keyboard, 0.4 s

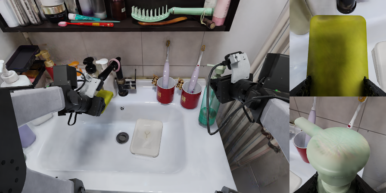R 222 353 410, -27 42 86, 95 -3 31, 35. L -198 474 427, 20 77 60, 94 2 -33, 54. Camera 568, -2 71 70, 100 3 0

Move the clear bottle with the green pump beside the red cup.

R> f16 x5 L> a1 f1 s1 x6
